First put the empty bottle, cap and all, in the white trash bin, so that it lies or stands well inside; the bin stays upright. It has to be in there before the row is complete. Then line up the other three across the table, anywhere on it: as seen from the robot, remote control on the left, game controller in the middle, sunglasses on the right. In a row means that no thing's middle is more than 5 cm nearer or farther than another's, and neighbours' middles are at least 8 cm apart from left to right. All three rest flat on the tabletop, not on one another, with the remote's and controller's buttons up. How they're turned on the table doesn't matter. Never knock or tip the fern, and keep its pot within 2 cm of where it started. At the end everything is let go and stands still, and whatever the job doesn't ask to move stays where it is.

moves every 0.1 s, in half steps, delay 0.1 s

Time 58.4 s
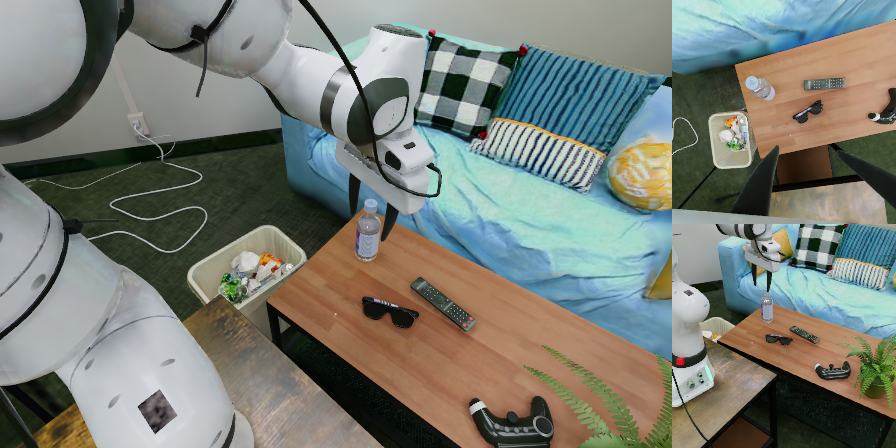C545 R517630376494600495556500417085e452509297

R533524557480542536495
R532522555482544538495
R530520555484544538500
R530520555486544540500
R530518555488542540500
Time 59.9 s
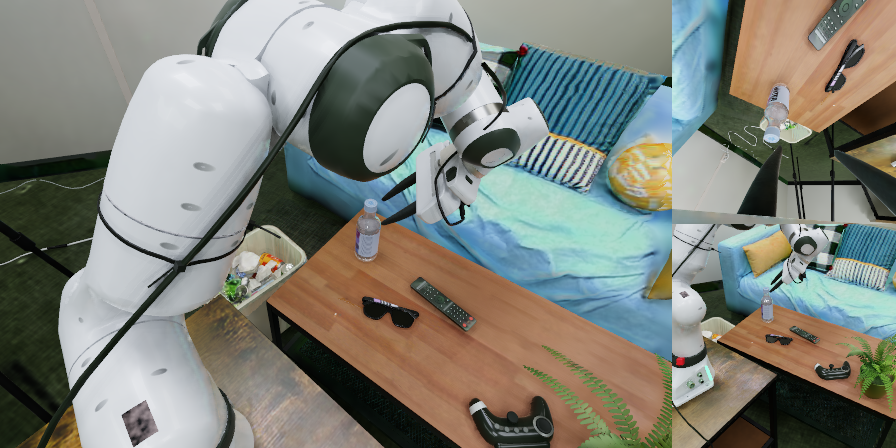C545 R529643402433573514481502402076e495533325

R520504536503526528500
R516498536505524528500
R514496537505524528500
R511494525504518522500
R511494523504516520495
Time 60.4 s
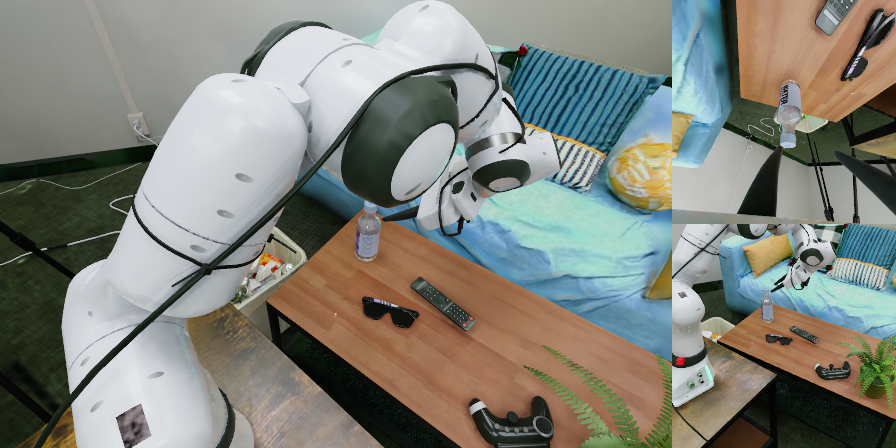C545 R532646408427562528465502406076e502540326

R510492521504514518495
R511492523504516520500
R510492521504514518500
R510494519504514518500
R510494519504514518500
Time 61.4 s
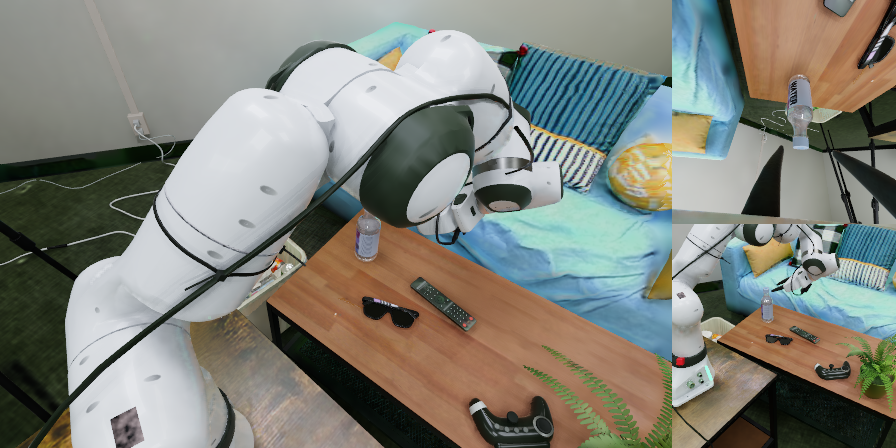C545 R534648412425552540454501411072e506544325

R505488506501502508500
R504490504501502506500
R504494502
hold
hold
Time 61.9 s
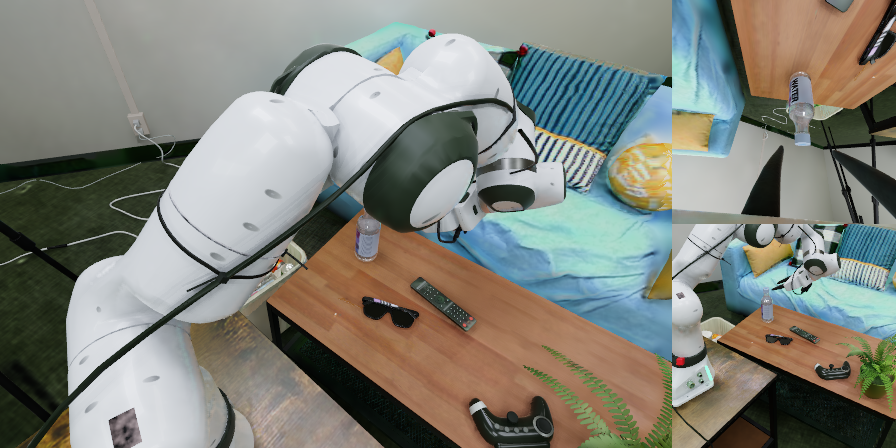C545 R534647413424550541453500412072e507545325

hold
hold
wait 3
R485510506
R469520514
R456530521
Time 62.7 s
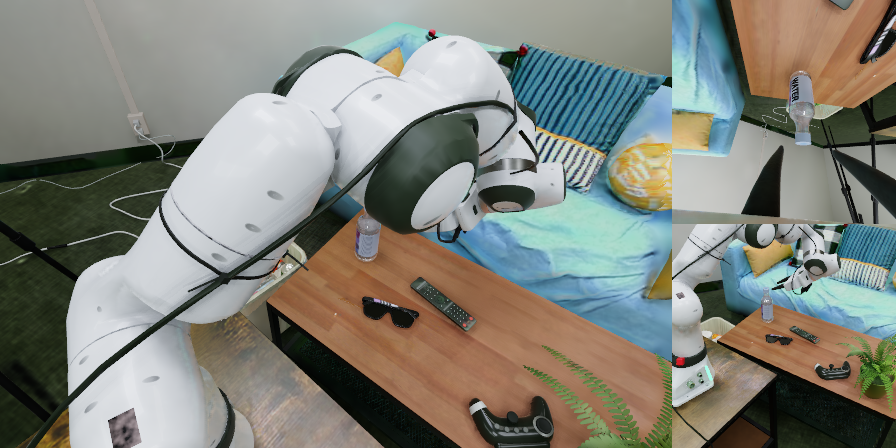C545 R534647413423549541453500412072e507546325

R448538524
R458538519
R464536516
R469532512499502494500
R475528509499502494500
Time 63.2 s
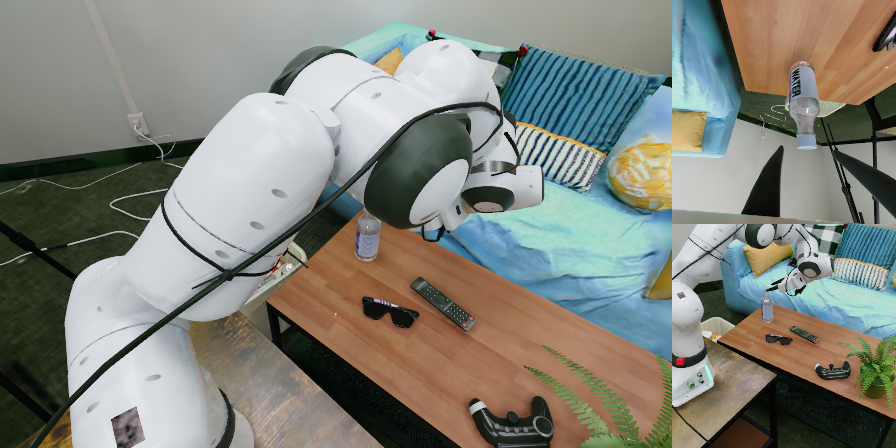C545 R527650418422548540454499411072e506546327

R479524506499502494500
R480524504499502494500
R482524504501502494500
R483524506501502492500
R483524506501502492500
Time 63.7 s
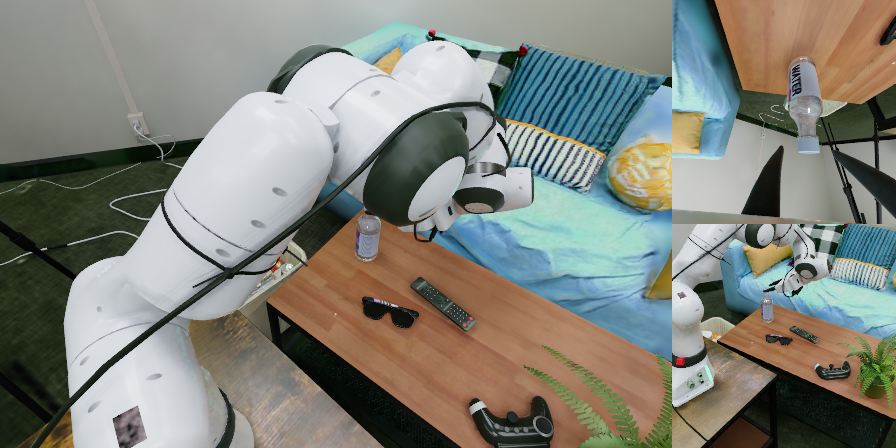C545 R524652419422547540453498412072e506546328

R482524504501502492500
R486520502501500492500
R490518499501500492500
R492516497501500492500
R494516497501500492500
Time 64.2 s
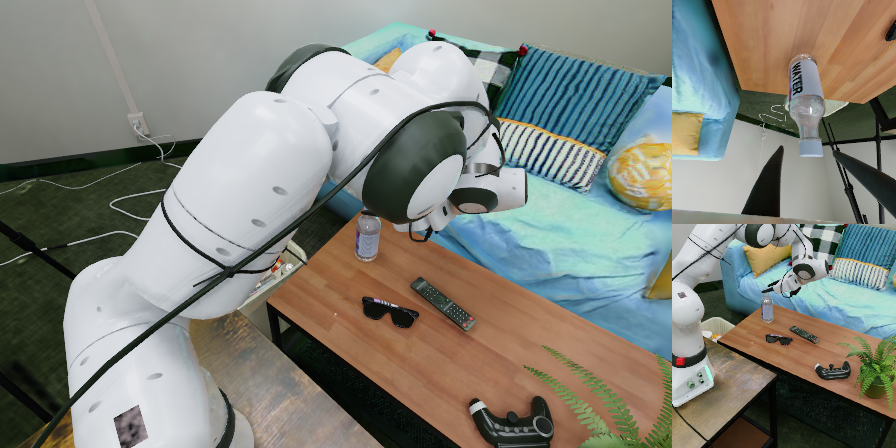C545 R522654420422548540453498412072e506547329

R494516497501500492500
R496516496501500492500
R494512497501500494500
R496506496
R498498496
R500494496
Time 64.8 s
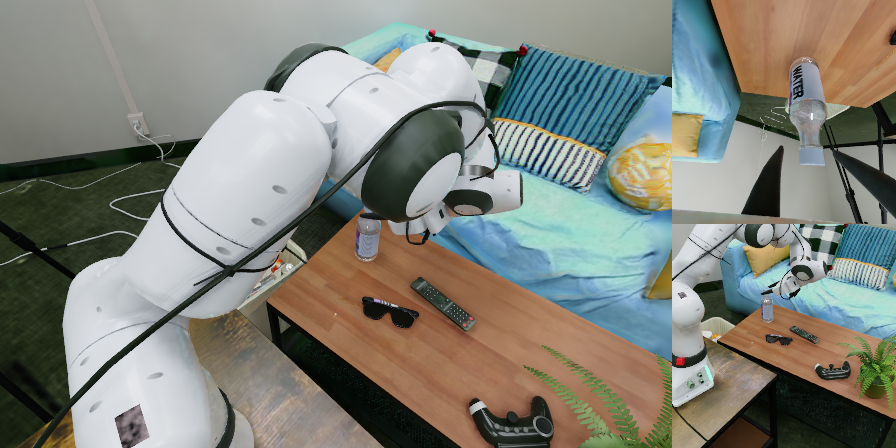C545 R521656420423549541453499412072e505546329

R502492496
R502492496
R502496496
hold
hold
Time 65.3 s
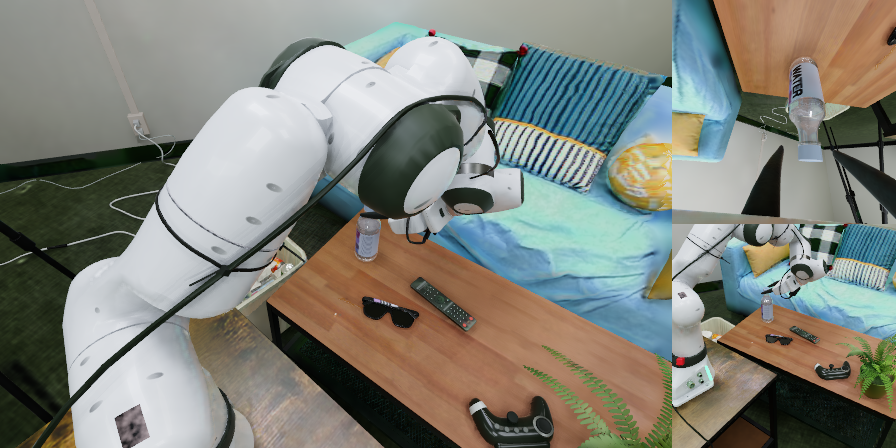C545 R521655420424550541453500412072e504545329

hold
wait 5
R502502502500500500494
R500502502500500500494
R500502502500500500488
R500502502500500500488
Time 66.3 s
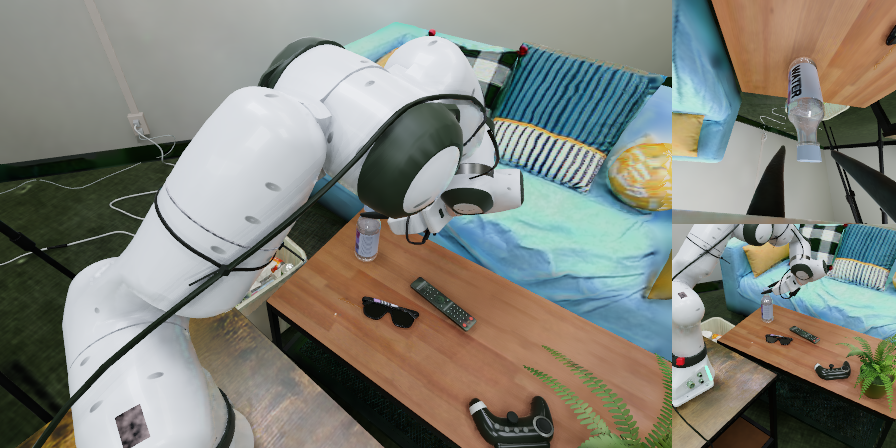C545 R521655420424550541453500412064e504545329

R500502502500500500488
R502502502500500500488
R502502502500500500488
R502502502500500500488
R502502502500500500488
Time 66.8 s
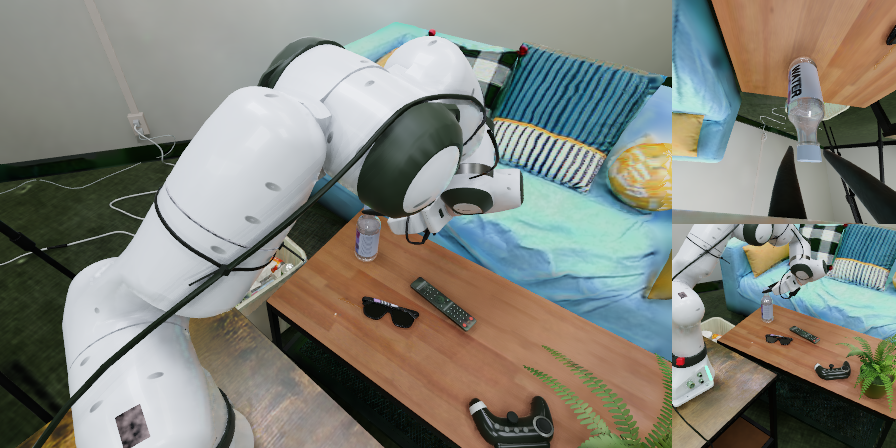C545 R521655420424550541453500412042e504545329

R502502502500500500488
R502502502500500500488
R502502502500500500488
R502502502500500500494
R502502502500500500494
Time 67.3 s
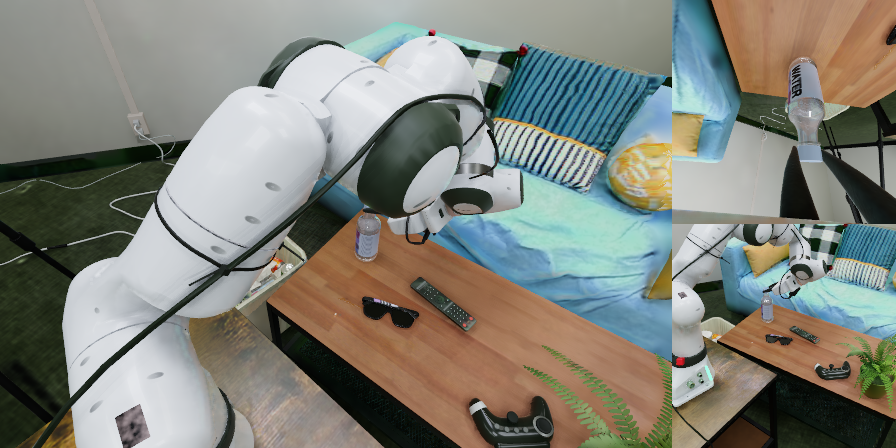C545 R521655420424550541453500412031e504545329

R502480502500500500494
R502458502500500500504
R502440502
R498424500
R494432497
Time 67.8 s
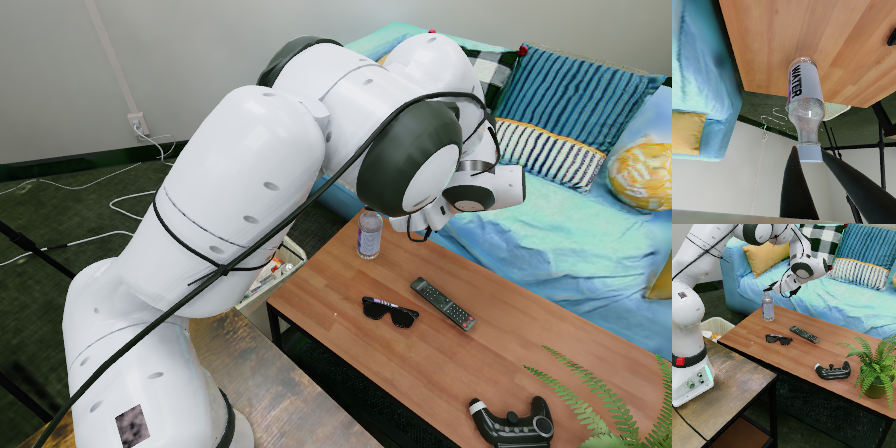C545 R522653421424551541453501412031e504544328

R491446493
R487464489496500504500
R485476488497500506500
R485480488497500506500
R485480488497500506500
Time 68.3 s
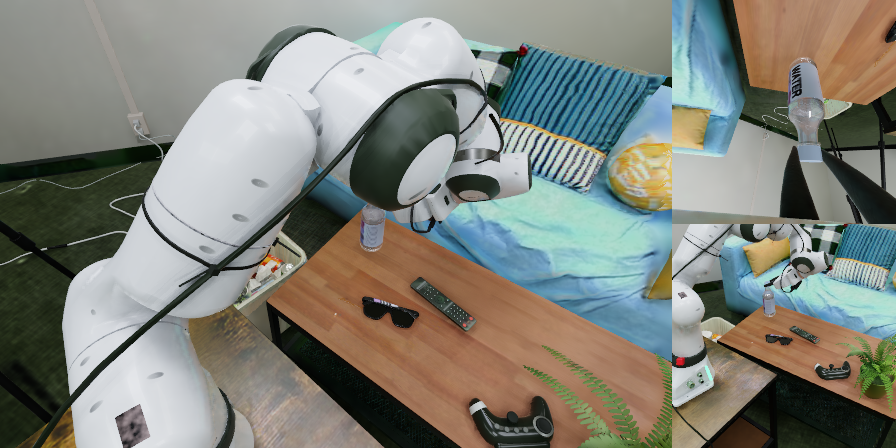C545 R523648421425551542453503412032e502542327

R487482487496500504500
R491486489
R495488491
R499494494
R502498496
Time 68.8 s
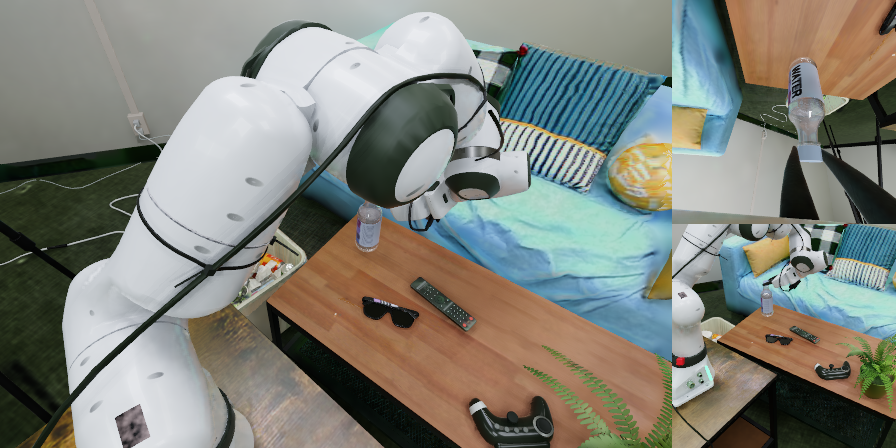C545 R521646420424550541453500412032e501540327

hold
hold
hold
hold
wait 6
R502502502
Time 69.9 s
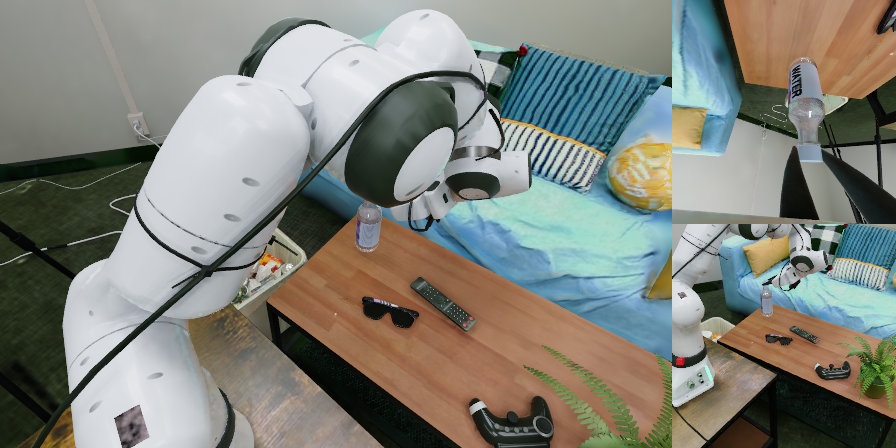C545 R521645420424550541453500412032e501540327

R502502502
R502502502
R502504502
R474504499497492494500
R443506496495484489500
R441504497495484489500
R425504492492480483500
R416504487491478477500
R403502483491474473500
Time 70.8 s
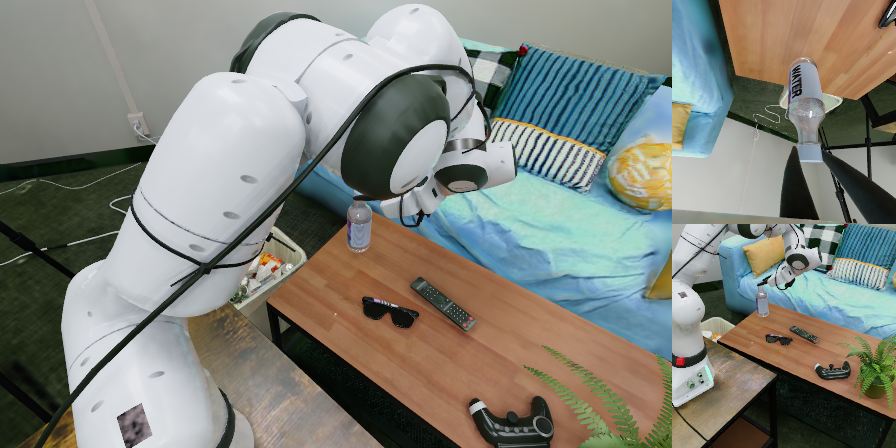C545 R513646420422553533461499408032e499538328

R424498484493482477500
R421498481495480476500
R421498477495480474500
R411502474495476472500
R429500478495482476500
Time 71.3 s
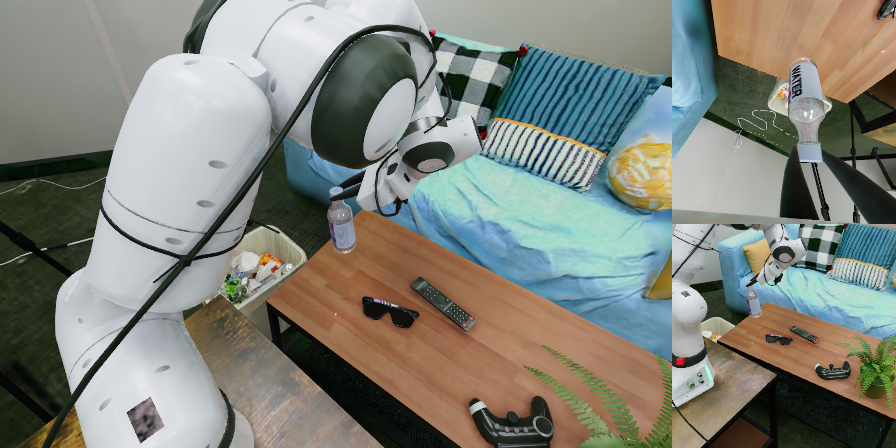C545 R498646420424562519475499403032e490532329

R425500478497480476500
R423500476497480474500
R413500476497478472500
R431500480498482478500
R427498480497482476500
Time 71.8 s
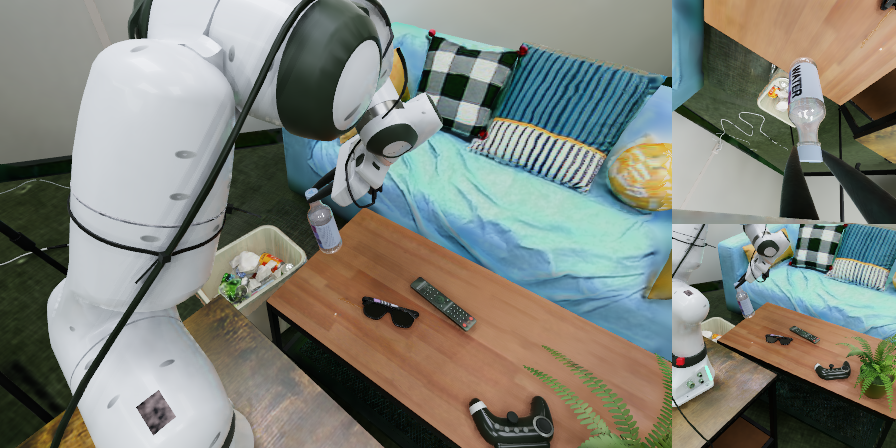C545 R483647418430571507489500401032e482527330

R427498478499480474500
R417500477499478472500
R435498479500484478500
R431498480499484476500
R429500480501482476500
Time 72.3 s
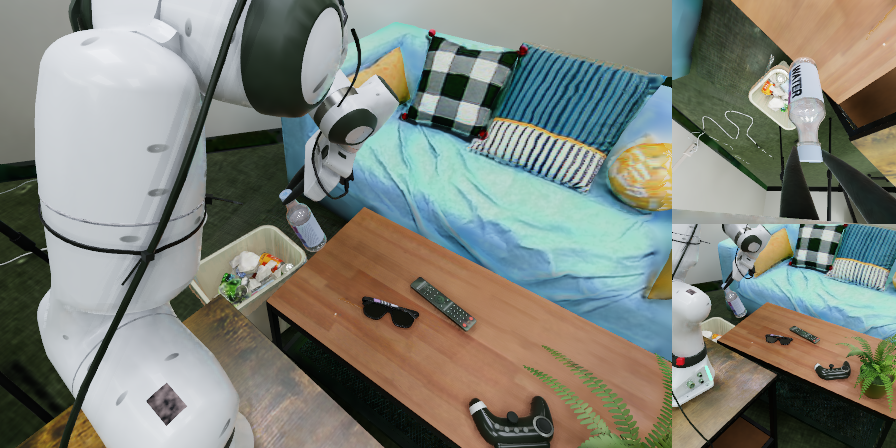C545 R468648417438578498504500400032e473523329

R419502479503478472500
R435500481504484477500
R433502481503482475500
R433506479505482475500
R425512480505478473500
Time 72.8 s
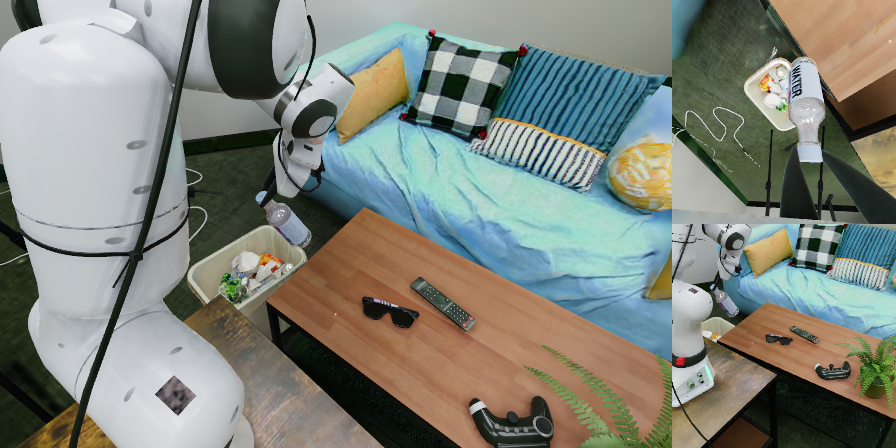C545 R455649416448585491517500401032e466520328

R442508482504484477500
R440516483505482477500
R440524483507480477500
R432534484509478475500
R446526486508484479500
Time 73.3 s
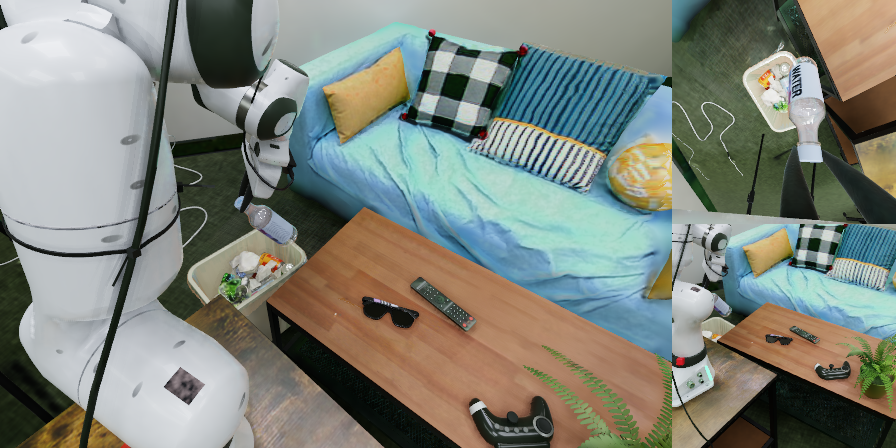C545 R441653415459590487531500405032e460519328

R450538487508482479500
R458552489510480479500
R457568491511478477500
R465556494508484483500
R473568495508482485500
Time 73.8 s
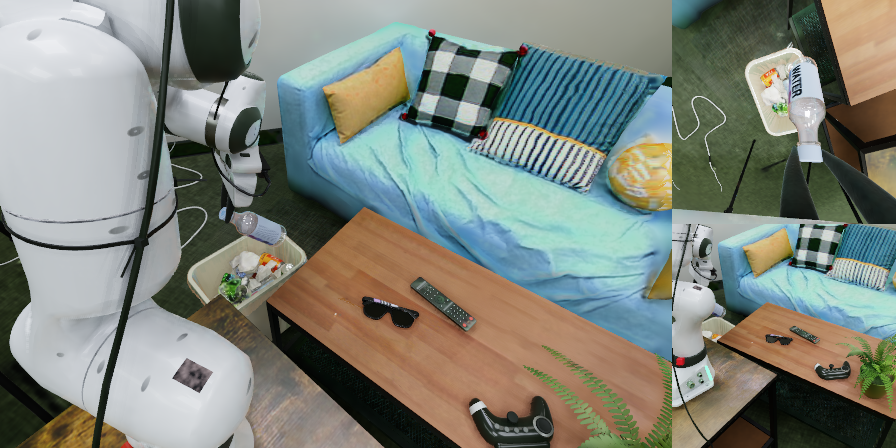C545 R431661413473595486544499410032e456520331

R486576500510480483500
R494592501514476480500
R496574500510482485500
R496578498510482485500
R502582502512480485500
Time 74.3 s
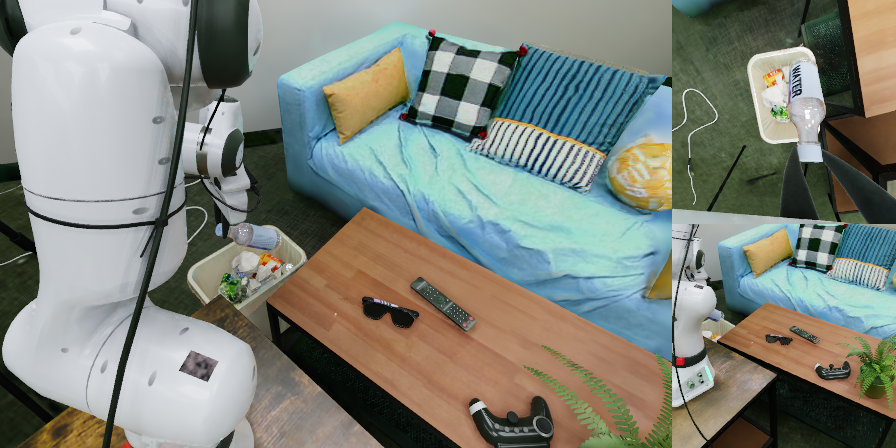C545 R428674412483598488555500417032e455525339

R506592503514476480500
R504572502512482485500
R502576500513482487500
R504580502515480486500
R508590503516476482500
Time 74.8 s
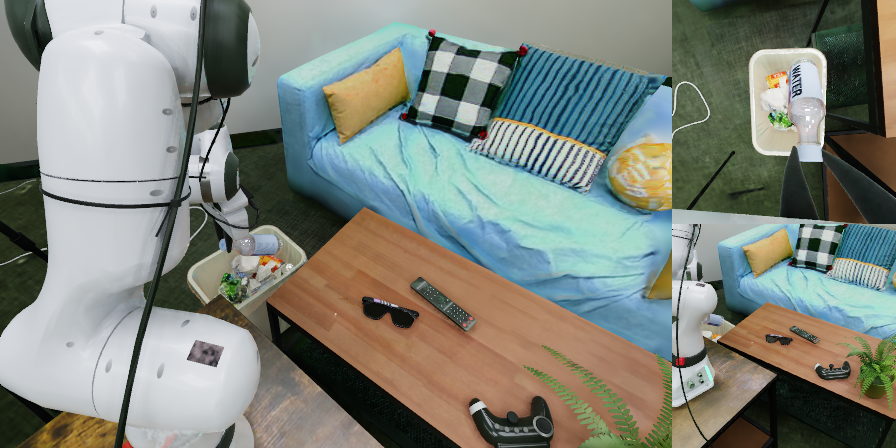C545 R428688412493600493566500425032e452531347

R506570501513482487500
R502574502513482487500
R503578506515480488500
R505588511517478486500
R503570512513484489500
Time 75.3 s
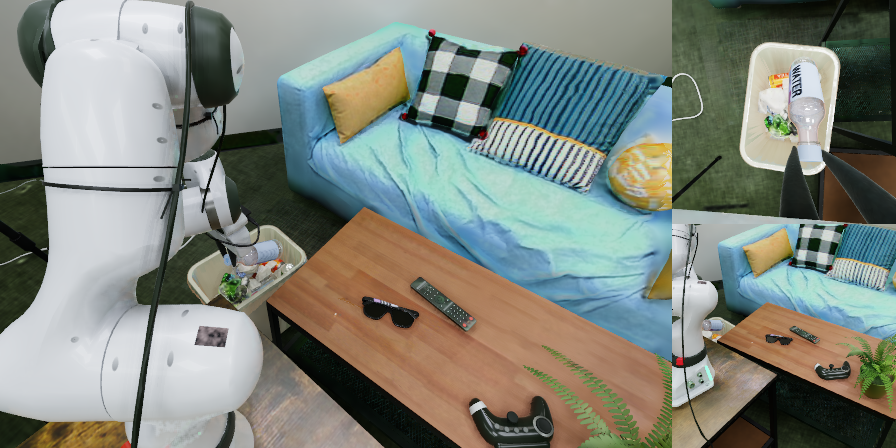C545 R428702411500600500575500434032e445540354

R502578514509490491500
R502582518508494495500
R506578521506496495500
R508576519506498497500
R508570519506498497500
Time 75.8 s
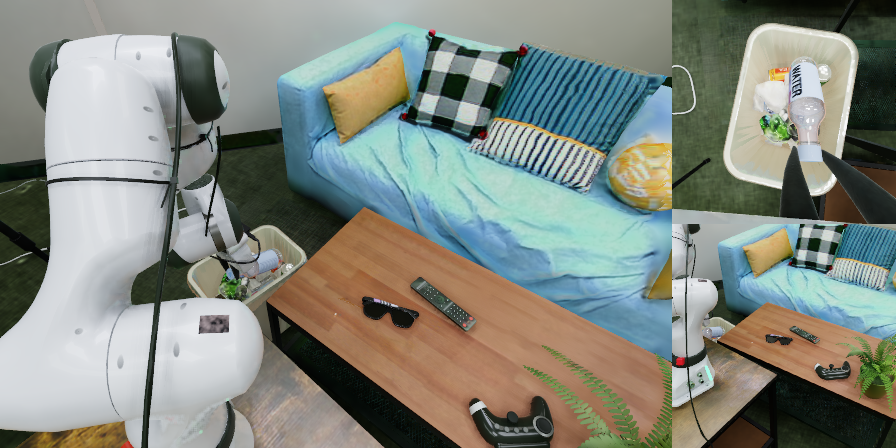C545 R428717410503600503578499438032e438550361

R506548519506498497500
R504542520506498495500
R504536520506498495500
R504534518506498495500
R504526516506498497500
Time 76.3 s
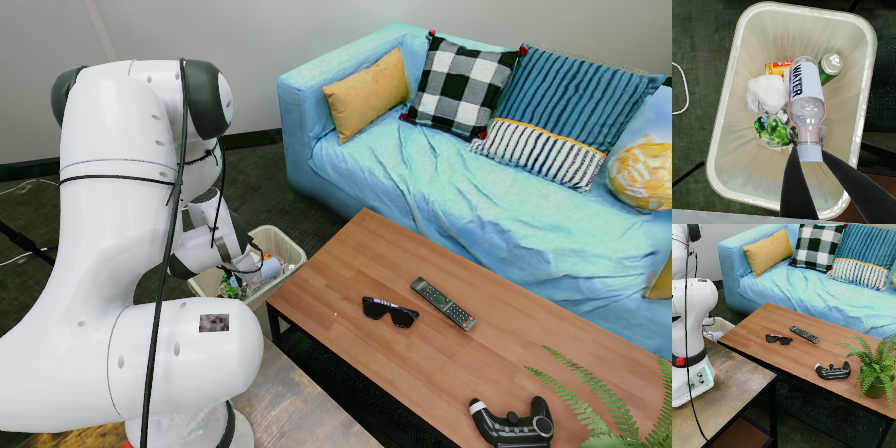C545 R428726411503600503578499438032e437559364

R504526514
R504526514
R504528514
R504528516
R504528516
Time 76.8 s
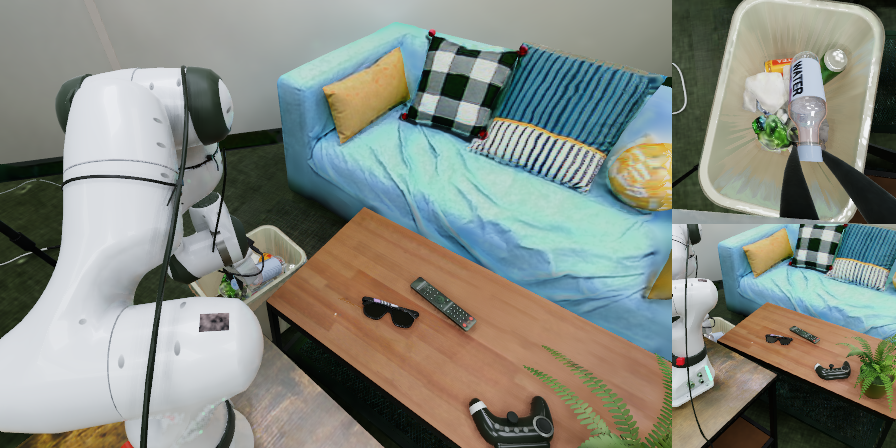C545 R428729411503600503578500438032e436562366

R504530516
R504524518
R504518518506498497500
R504512520506498497500
R504508520506498495500
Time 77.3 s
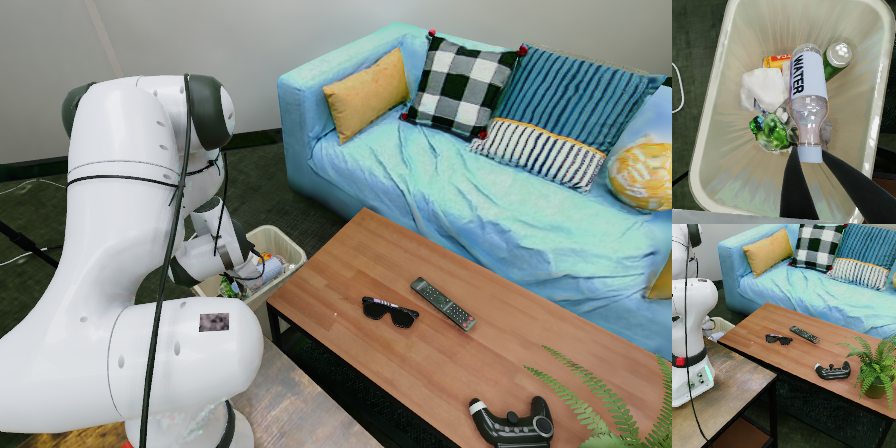C545 R428732410503600503578500438032e436564366

R504506520506498495522
R504504518506498495522
R504504514504500498513
R503502506
hold
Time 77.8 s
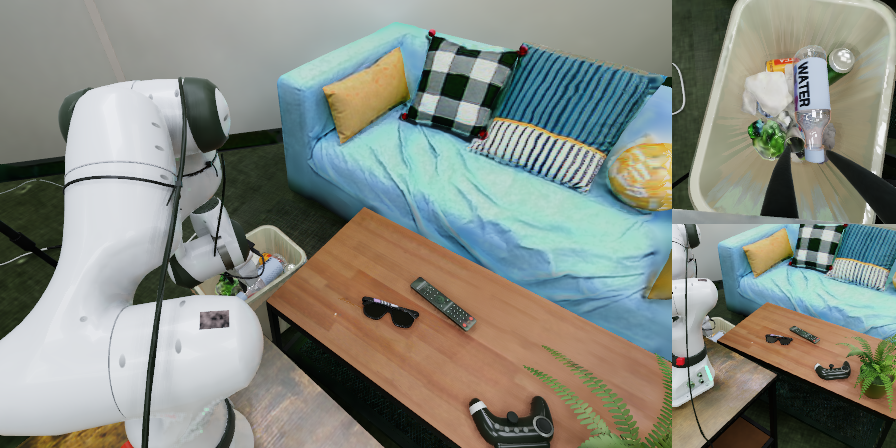C545 R428733413504600505579500439052e434566367

R504498498
R502496498
R502496496
R500496496
R500498496
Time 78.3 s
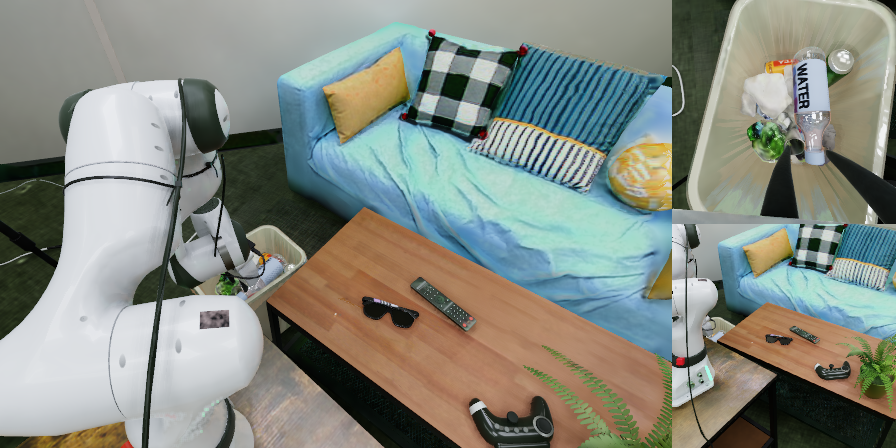C545 R429733413505600505578500438052e434566367

R500498496
R500498496
R500498496
R500498496
R500498496
R500498496
R500498496
R500496496
R500496498
R498496498
R498496500
R498496500
R500496500
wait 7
R500470500
R500440500
R500396500498496500500
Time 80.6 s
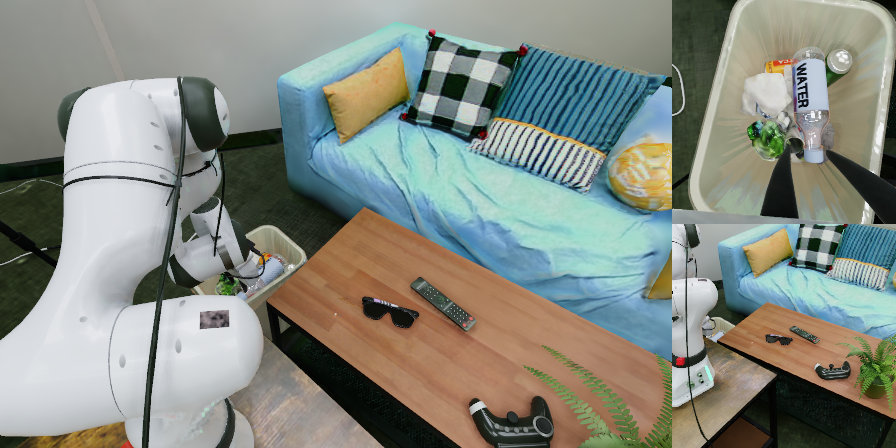C545 R429732413504600506579500438052e435564366

R502362496496494502500
R503338492490486503500
R507326487488482503500
R512322483486478504500
R516324480486476504500
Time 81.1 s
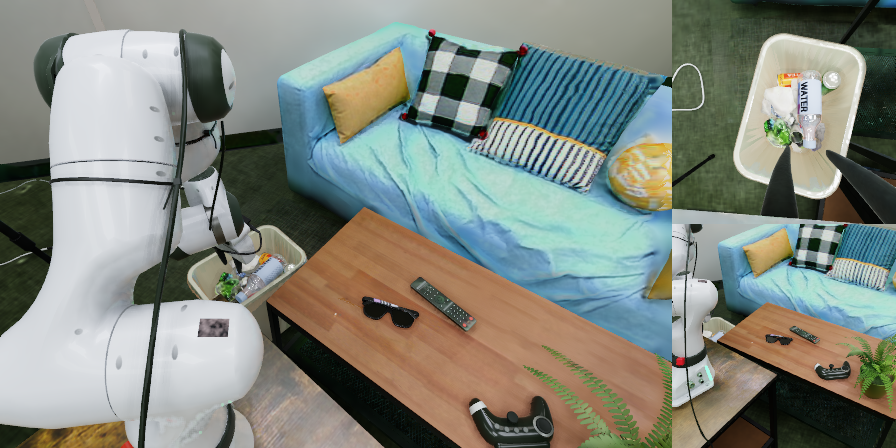C545 R427709415501600504583502444052e442546358

R538342462486476504500
R558358447484476504500
R575398435486478504500
R583430432488482501500
R583454434490484501500
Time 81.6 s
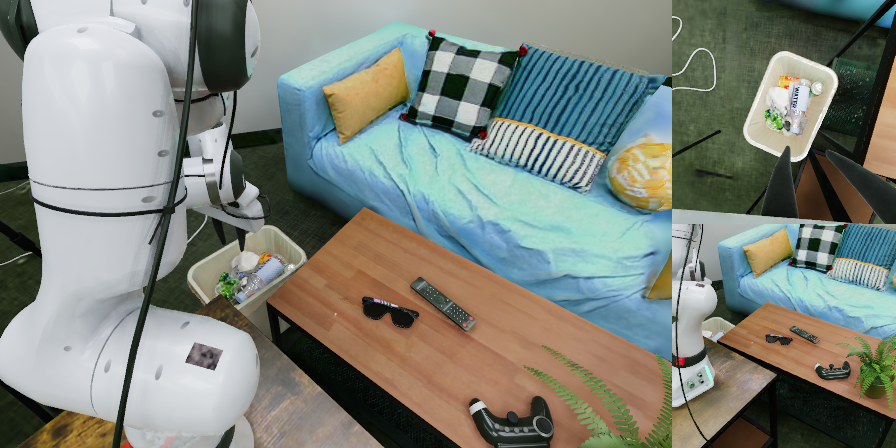C545 R435683409497600496590501457052e454527341

R559472451492488501500
R555480456492490501505
R560484457492488501505
R569486454492488503500
R558488465494490501500
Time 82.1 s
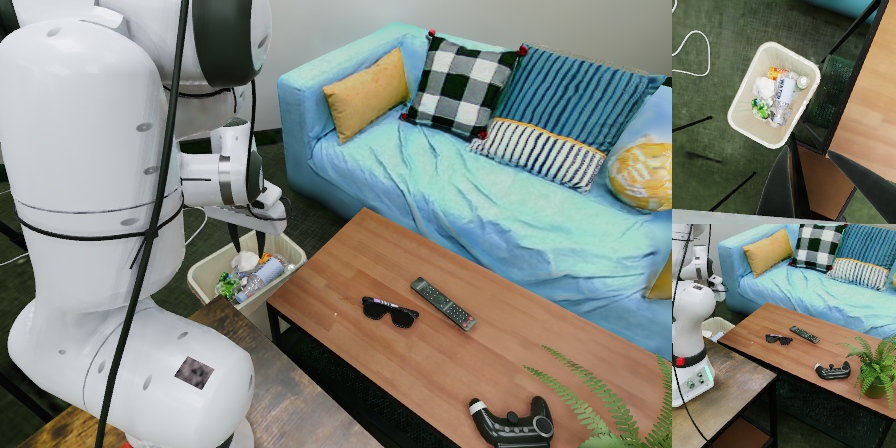C545 R448679399496600491594500465056e459521333

R562488463494490501500
R564490461492490501500
R572490456492488501500
R559490469494492501500
R563490467494490501500
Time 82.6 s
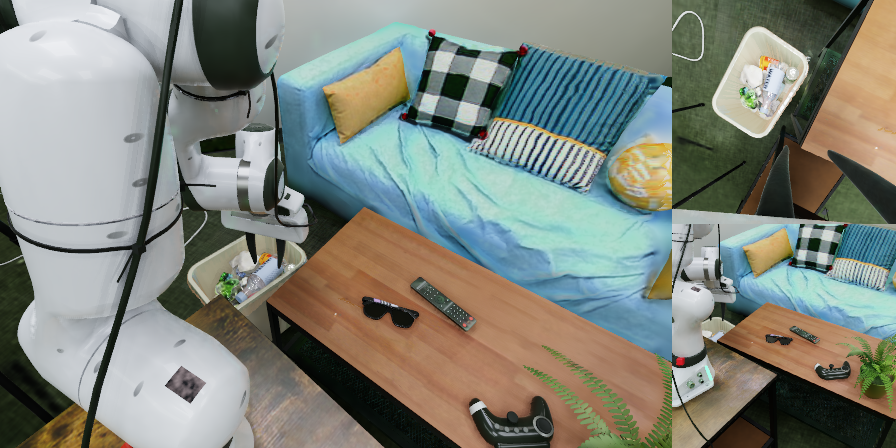C545 R460679390496599486596501473056e462519329

R568492464492488501500
R578492459492488501500
R567492468494492499500
R571492468494490499500
R574492463494488497500
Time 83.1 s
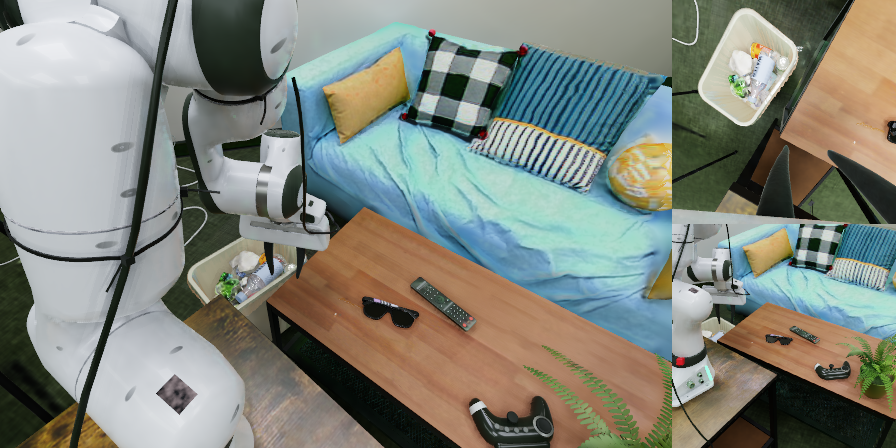C545 R472679382495598482598502480056e465519326

R584492458492486497500
R573492468494488497500
R577492467494488497500
R581492465494486497500
R590492458491486495500
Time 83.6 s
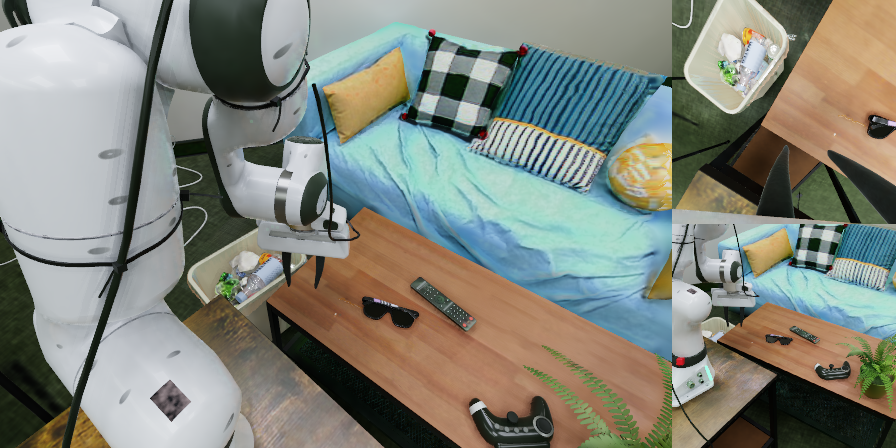C545 R483679374495597478599502487056e468518324

R577492467493488495500
R579492465491488495505
R582492463491486495505
R592492457491484495500
R579492469493488495500
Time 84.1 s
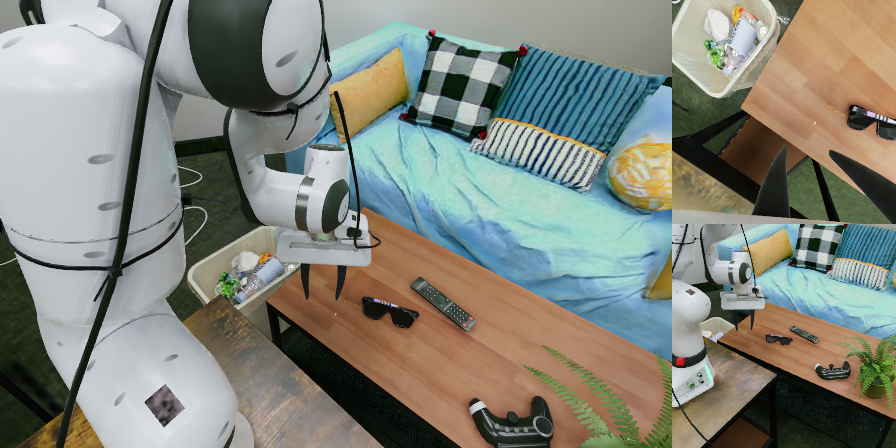C545 R495680366497596474600502495061e471518322

R583492469493488495500
R587492468491488495500
R596494461489486495500
R583494473491488495500
R589496472491488495500
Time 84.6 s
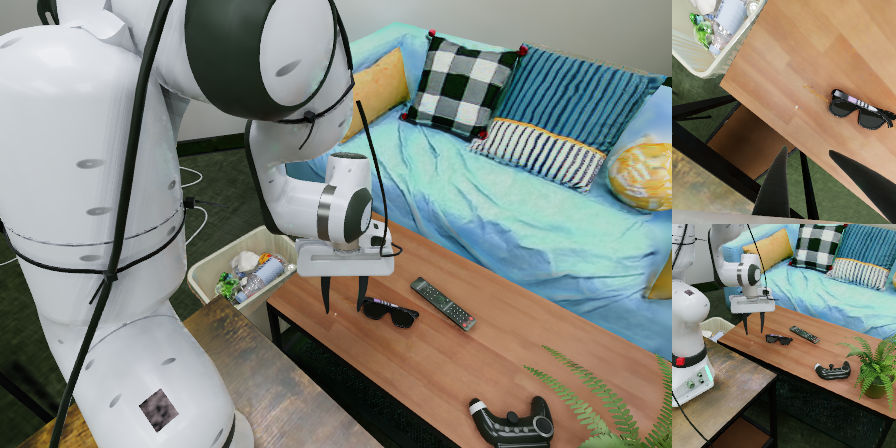C545 R506679357499595470600502503061e474518320

R593498471491486495500
R603500464489484495500
R588502474491488495500
R591506472491488495500
R595508469489488495500
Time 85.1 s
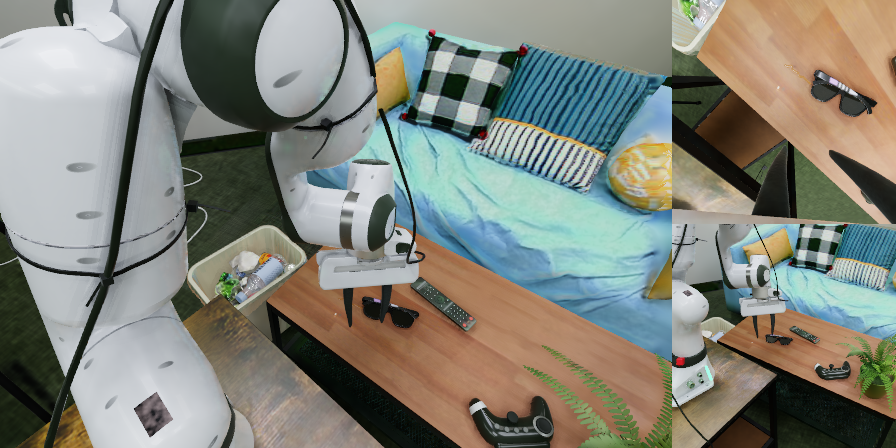C545 R518678349502594466599502511061e477518318

R605508464489486495500
R592508474489488495500
R595508471489488495500
R599508467489486493500
R608508462489484493500
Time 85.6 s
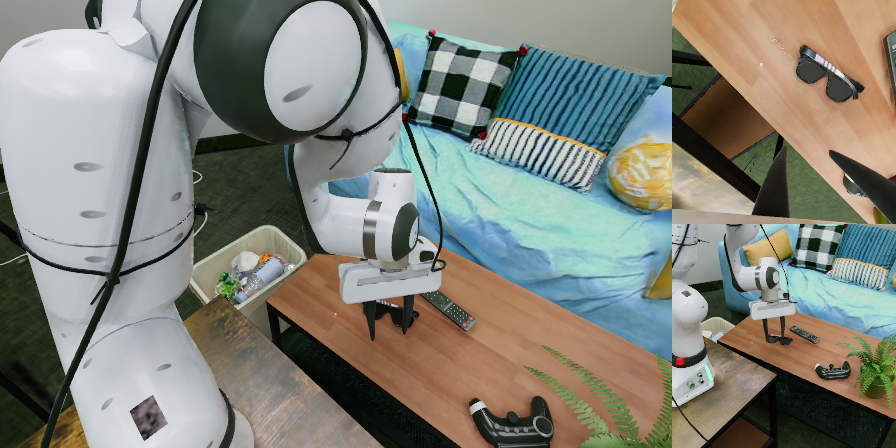C545 R530678341505593463598502518061e480520317

R593508469491488495500
R595510469491488495500
R599510467489486493500
R610510461489484493500
R593510469491488493500
